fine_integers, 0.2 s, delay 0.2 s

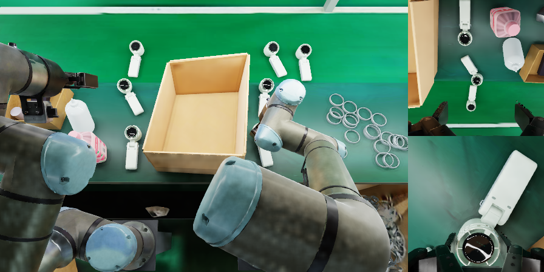R 407 -248 45, 7 5 -100, -66 75 -1, 60. L 376 290 407, 48 2 -88, -1 100 2, 87. Camera 27 -27 920, 38 0 -93, 0 -100 0
40654,-24757,4467,-10717,28662,379,6041,37608,28977,40749,-114,26440,320,8730

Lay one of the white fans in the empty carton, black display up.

40631,-24717,6720,-10716,28654,373,1981,37609,28977,40752,-114,26439,320,8730
